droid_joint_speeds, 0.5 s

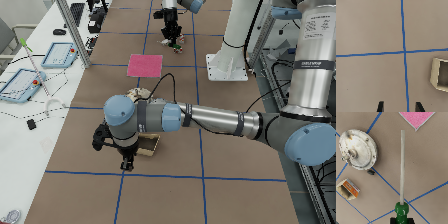R joints 30 -30 92 -79 124 127, 374 168 315, -11 52 -85, -71 -64 -30, 23. L joints -95 -93 -95 -81 -134 8, 514 833 292, 4 3 -100, -9 -100 -4, 50. Camera 371 1118 1002, 2 -58 -81, -100 -3 0

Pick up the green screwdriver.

[0.07, 0.08, -0.03, 0.14, 0.12, 0.50, 1.00, 0.00, 0.00, 0.00, 0.00, 0.00, 0.00, 0.43]
